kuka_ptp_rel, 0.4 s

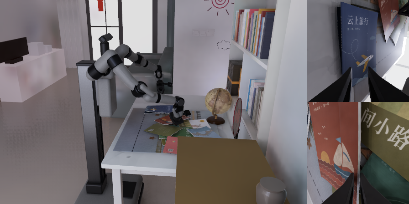R joints -39 3 -42 -52 32 62 -46, 453 41 33, -21 66 -72, 49 -57 -66, 9. L joints -35 61 -37 -39 39 43 -95, 336 477 101, 17 -77 -61, -1 -62 78, 22. Camera 461 -1761 845, -8 94 -34, 100 9 0

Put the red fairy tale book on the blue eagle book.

R: PTP_REL {A1 -0.46, A2 1.30, A3 -0.40, A4 -2.55, A5 2.49, A6 1.49, A7 1.44}
R: GRIP(0.0)
L: GRIP(22.8)
